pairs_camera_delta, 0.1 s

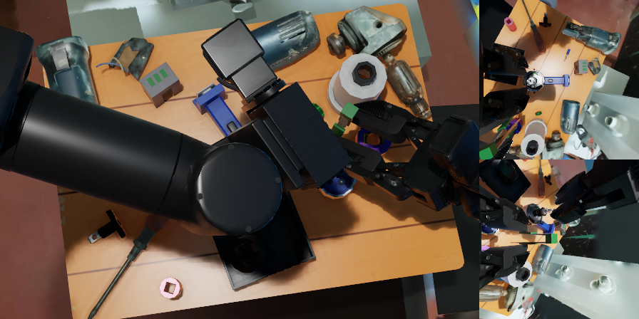R 139 -39 903, -71 -38 59, 56 -81 15, 27. L 25 -22 874, -12 0 99, 81 -57 10, 25. Camera 1016, 0 -19 -98

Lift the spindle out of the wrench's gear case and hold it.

R: position x=+0 y=+0 z=+0 grip=-1 | L: position x=-3 y=+2 z=+16 rotation rx=+0.0 ry=+0.3 rz=+1.4 grip=-1
